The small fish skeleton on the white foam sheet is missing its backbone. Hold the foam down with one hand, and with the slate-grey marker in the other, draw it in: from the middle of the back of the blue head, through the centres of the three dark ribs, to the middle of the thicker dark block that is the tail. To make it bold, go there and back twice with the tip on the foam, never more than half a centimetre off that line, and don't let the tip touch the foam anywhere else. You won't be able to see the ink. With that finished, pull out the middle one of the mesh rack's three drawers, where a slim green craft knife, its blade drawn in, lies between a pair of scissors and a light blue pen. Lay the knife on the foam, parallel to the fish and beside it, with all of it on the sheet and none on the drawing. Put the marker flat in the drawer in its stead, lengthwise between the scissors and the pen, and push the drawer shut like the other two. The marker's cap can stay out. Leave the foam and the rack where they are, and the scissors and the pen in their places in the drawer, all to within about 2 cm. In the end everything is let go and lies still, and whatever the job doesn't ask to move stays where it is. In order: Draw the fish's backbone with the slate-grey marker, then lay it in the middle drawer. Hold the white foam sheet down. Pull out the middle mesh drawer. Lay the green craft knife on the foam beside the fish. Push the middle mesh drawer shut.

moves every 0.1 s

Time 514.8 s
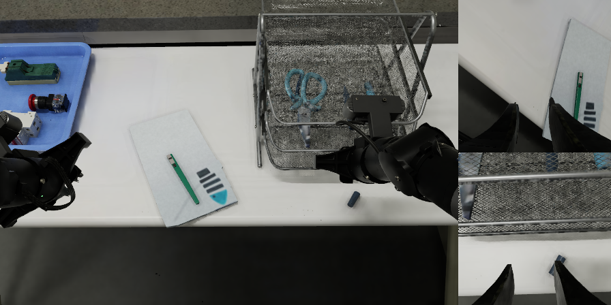C555 R549646345497584554600505498027 L438638334507585552569459559025

R522500434490500496500
R518507446489499496500
R513514457489499496500
R509521471488499496500
R507525480488500495500
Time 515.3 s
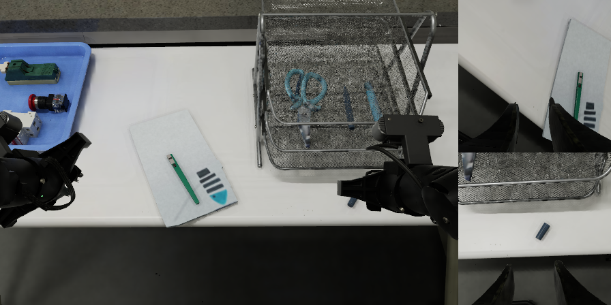C555 R553638332497584555600505498027 L438638334507585552569459559025

R505527485488500495500
R505527486488500496500
R505527487488499496500
R505527487489499495500
R504524489490500496500
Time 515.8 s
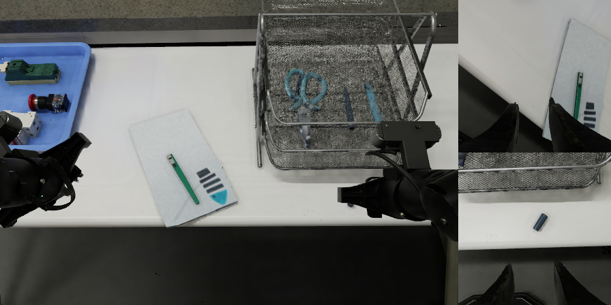C555 R553642329498587550600503499027 L438638334507585552569459559025

R503517493493500497500
R501509496496500499500
R500504498
hold
hold
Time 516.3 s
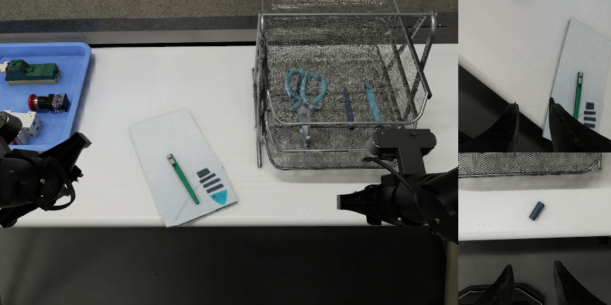C555 R554645328500589546600501498027 L438638334507585552569459559025

hold
hold
hold
hold
hold
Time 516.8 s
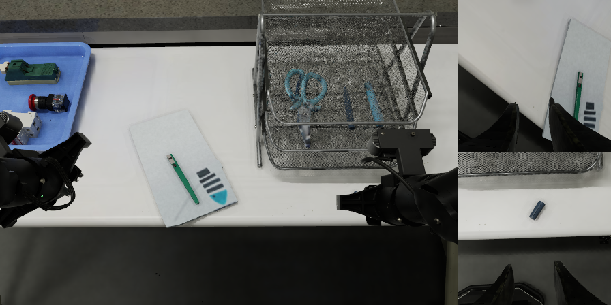C555 R554645328499589546600502498027 L438638334507585552569459559025

hold
hold
hold
hold
hold
